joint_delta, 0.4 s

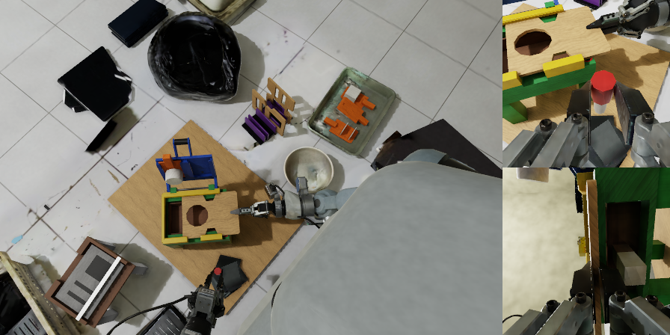R joints -79 58 -9 71 97 -8 -53, 294 -59 168, 68 73 0, 0 0 -100, 6. L joints 114 -43 -27 -123 -8 3 29, 202 96 258, 38 -72 -58, -88 -47 0, 19. Camera 123 51 1200, 21 -23 -95, -75 -67 0

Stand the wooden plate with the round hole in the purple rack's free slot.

R491491501498502501486494 L500500500500500500500481
